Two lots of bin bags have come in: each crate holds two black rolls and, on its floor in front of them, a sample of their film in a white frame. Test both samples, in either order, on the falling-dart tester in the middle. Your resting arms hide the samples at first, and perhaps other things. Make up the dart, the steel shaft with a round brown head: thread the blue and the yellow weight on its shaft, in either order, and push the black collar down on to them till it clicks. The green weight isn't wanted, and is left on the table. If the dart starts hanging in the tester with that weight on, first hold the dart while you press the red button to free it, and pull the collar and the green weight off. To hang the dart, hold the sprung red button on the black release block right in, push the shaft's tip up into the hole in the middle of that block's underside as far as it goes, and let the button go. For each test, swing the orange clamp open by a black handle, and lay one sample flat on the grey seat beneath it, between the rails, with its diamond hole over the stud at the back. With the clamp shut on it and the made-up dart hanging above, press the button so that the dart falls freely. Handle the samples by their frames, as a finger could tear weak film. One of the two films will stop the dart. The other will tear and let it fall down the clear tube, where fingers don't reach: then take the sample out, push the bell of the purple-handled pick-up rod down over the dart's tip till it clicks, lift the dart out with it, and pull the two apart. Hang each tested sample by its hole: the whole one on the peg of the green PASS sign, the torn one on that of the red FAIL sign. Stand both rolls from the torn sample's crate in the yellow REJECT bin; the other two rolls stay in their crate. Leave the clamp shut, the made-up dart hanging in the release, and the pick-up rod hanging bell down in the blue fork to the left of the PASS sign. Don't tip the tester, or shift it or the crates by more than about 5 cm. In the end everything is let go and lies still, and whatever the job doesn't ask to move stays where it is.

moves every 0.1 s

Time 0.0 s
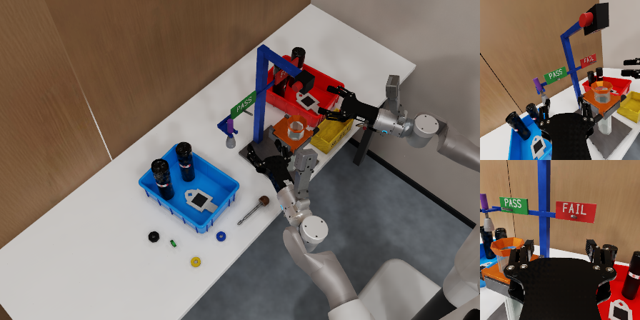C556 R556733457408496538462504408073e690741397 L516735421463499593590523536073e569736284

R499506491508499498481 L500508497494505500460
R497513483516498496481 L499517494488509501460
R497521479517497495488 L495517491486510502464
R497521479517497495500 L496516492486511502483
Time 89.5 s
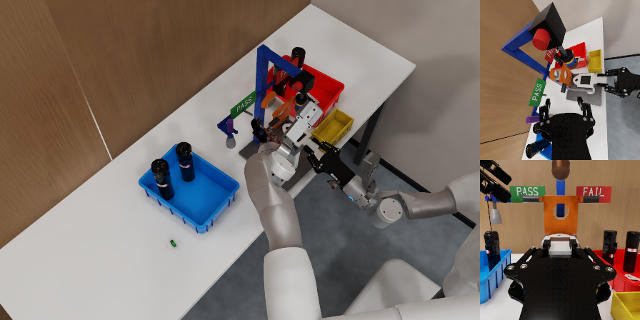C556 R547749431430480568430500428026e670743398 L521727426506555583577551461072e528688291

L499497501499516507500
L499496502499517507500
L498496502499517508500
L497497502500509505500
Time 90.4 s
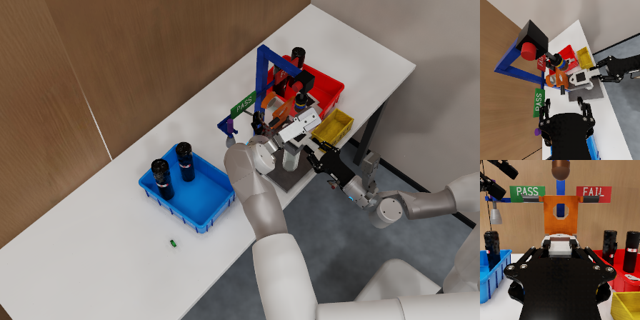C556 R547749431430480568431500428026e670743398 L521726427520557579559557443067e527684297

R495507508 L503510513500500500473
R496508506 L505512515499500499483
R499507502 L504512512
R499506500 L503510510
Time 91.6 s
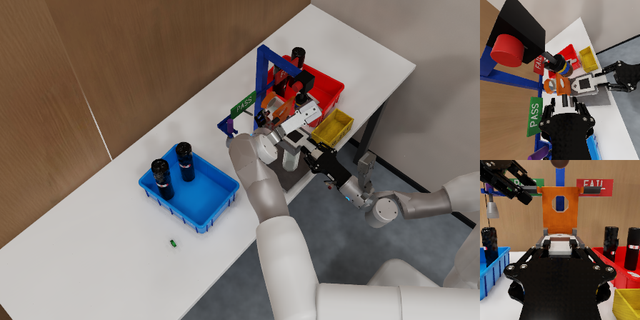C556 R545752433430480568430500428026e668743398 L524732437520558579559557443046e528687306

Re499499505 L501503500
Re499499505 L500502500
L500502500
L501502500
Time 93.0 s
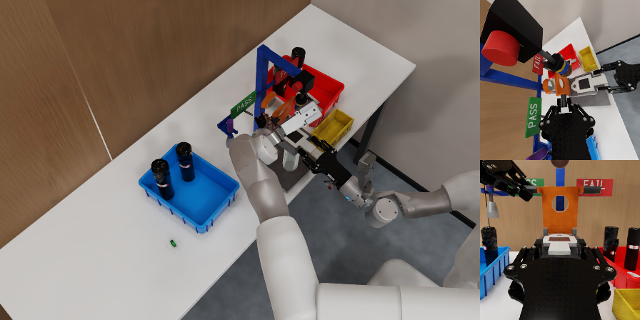C556 R546752433430479568430500428047e669742399 L524733437520558579560557443017e529687306

R516504485
R520503485499495498500
R520499490499490497500
R515491500499485496500 L505502495504500504500
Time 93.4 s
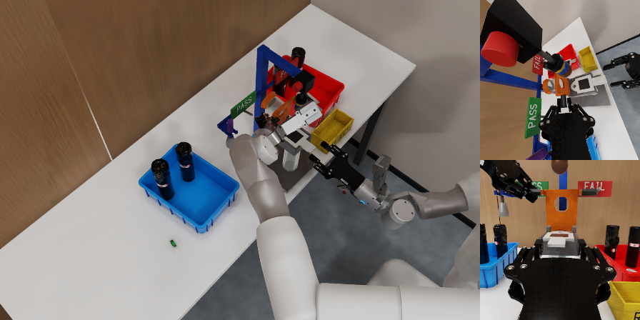C556 R553752428423482561438501421047e679740403 L524733437519557580559558444017e529688305

R510486507498482495500 L509504490507500508500
R509480513499482496500 L514511485508501509500
R509479514500482496500 L515514485509501510500
R508479513500482496500 L516519484510501510500
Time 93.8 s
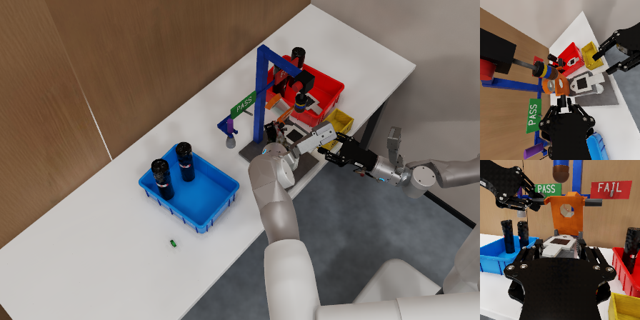C556 R556746432408490538462500408047e693730418 L528735433511547588548575454017e529691296

R508480513500482496500 L516523484510501510500
R508480514500482495500 L515527485510500511500
R508480515500482495500 L513528487510500511500
R508479514500482496500 L511529489510501510500
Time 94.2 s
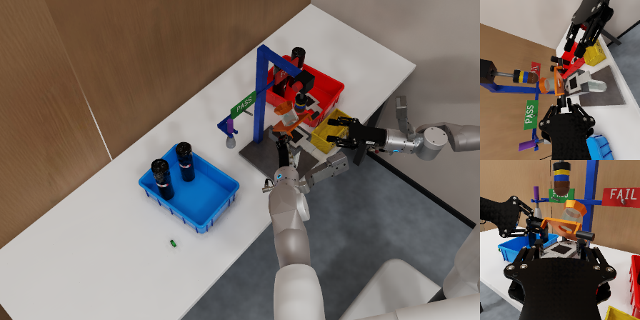C556 R559739436401497511489499401047e701717429 L532743428504531595533589469017e531696289

R508480514500483496500 L508529492510501510500
R505488511501490498500 L504521495505500506500
R502496508 L503519497503500504500
L500514500506500506500
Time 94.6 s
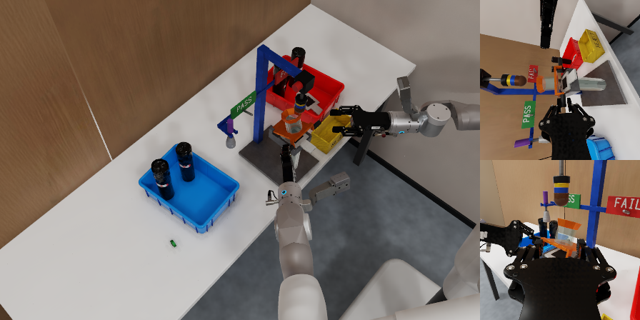C556 R561735439400500499501499400047e703710433 L534749427502521598522595479017e533701289

L502517499505500505500
L502514499502499503500
L501511500502500502500
L500509500502500502500
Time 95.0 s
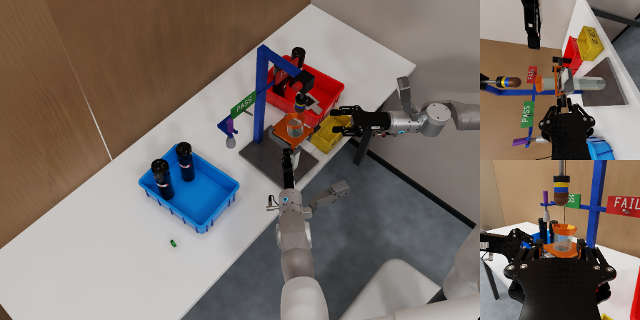C556 R561735439400500499501499400047e703710433 L534754427500516599517597484017e534704290

L499511500502500502500
L500510501502500503500
L500510501502500503500
L500508500
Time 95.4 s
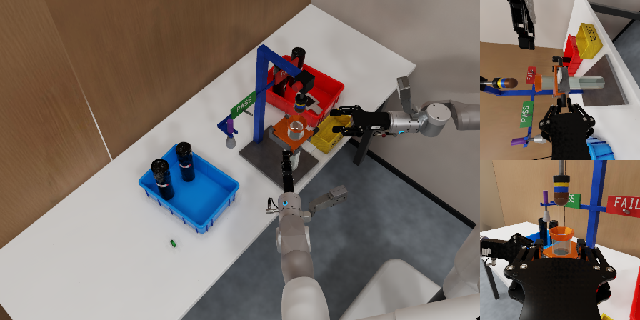C556 R561735439400500499501499400047e703710433 L534756427500513599513598488017e535706292

L500507500
L500506499e503505499
L501506499
L501506499
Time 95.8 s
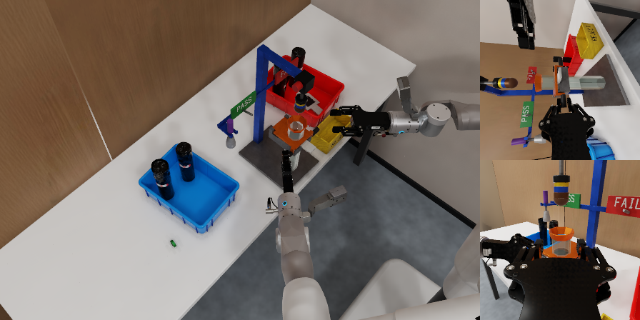C556 R561735439400500499501499400047e703710433 L533756427500511599513599489017e536708292

L501506499
L501506499
L501505498
L501505498
L501505499
L501505499
L501505499
L501505499
L500505499
L501505499499500500531
L501505499499500500531
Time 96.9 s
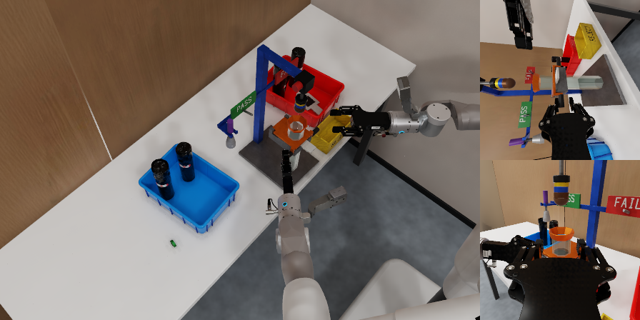C556 R561735439400500499501499400047e703710433 L534758427500513599513598487036e536708292

L500501499500500500520
L499496501501500501505
L499496501
L498496501
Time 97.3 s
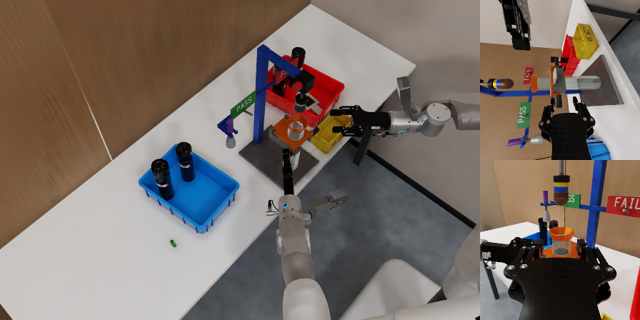C556 R561735439400500499501499400047e703710433 L534759427500513599513598487048e536708292

L499497501
L499497501
L499498501
L499497489
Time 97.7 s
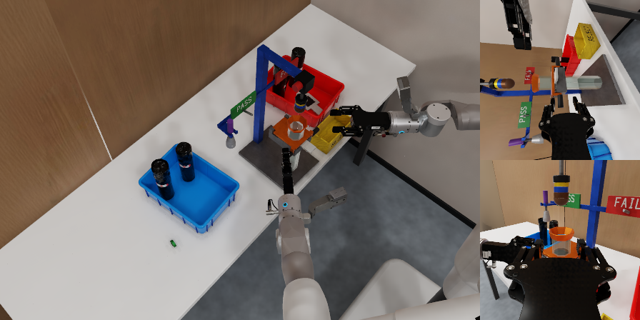C556 R561735439400500499501499400047e703710433 L534758426500512599513598488048e536708291

L500497477
L498493472500499495500
L499490473500500491500
L496482486500500486500
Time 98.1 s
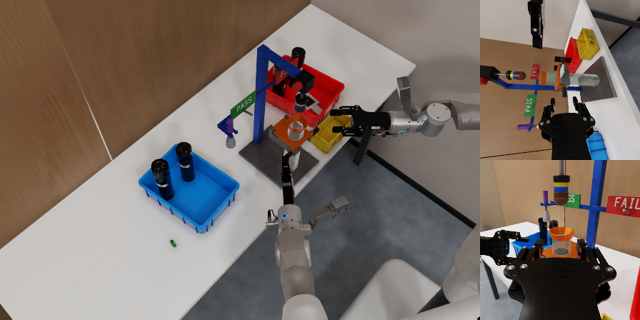C556 R561735439400500499501499400047e703710433 L533753417501512599522597488048e535704282

L494477498500499482500
L494471504501500481500
L494471504501500482500
L493471504501499482500
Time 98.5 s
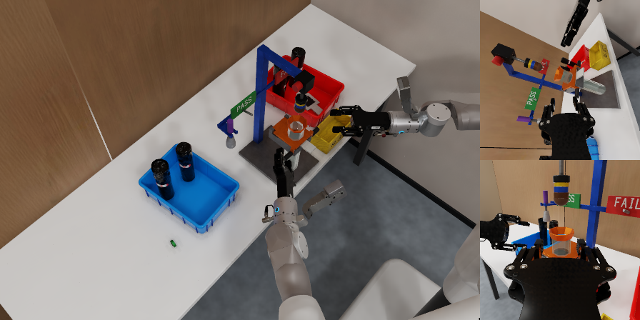C556 R561735439400500499501499400047e703710433 L531743418503511599549587489048e534701279

L494472504501500482500
L493471504501500482500
L493471504501499482500
L494471505501500482500
